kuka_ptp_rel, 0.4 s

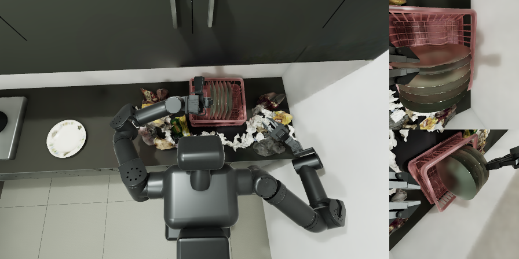R joints 67 -50 -41 -118 -24 -17 26, 334 -393 210, 80 49 -34, 59 -66 46, 22. L joints -65 28 -71 -109 134 21 71, 447 -75 248, 42 -42 -81, -23 -91 35, 11. Camera -28 18 1238, 30 -1 -95, -3 -100 0

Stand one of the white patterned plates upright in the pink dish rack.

R: GRIP(21.8)
L: PTP_REL {A1 -0.23, A2 1.36, A3 0.68, A4 -1.96, A5 1.28, A6 -0.11, A7 1.00}
L: GRIP(12.2)
